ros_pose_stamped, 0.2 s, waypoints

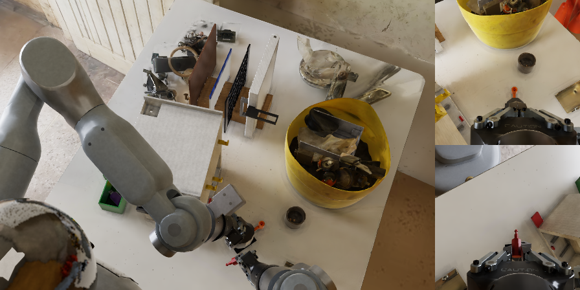R 287 -153 94, 24 48 -85, 34 77 53, 16. L 360 -128 124, 44 -23 -87, -47 -88 0, 0. Camera 43 -229 1156, 40 22 -89, 47 -88 0
right_pose: {position: {x: 0.2868, y: -0.1533, z: 0.0944}, orientation: {x: 0.203, y: 0.939, z: 0.268, w: 0.069}}
right_gripper: {position: 0.0155}
left_pose: {position: {x: 0.3595, y: -0.1279, z: 0.1237}, orientation: {x: 0.939, y: -0.232, z: 0.247, w: 0.061}}
left_gripper: {position: 0.0000}

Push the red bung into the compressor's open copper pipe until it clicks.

right_pose: {position: {x: 0.3026, y: -0.1613, z: 0.1047}, orientation: {x: 0.137, y: 0.946, z: 0.270, w: 0.115}}
right_gripper: {position: 0.0000}
